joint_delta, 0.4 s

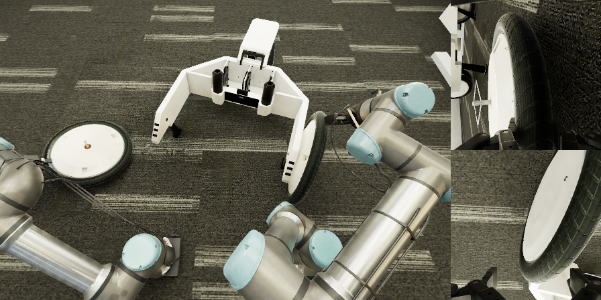R joints 46 -126 110 -94 -70 -42, 377 -365 431, 46 3 -89, -3 100 2, 88. L joints 149 -36 57 -72 -139 48, 402 855 87, 43 -75 -51, -26 44 -86, 45. Camera -104 37 1076, 50 -1 -86, -1 -100 1

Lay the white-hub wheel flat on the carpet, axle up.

L503521498486501504461
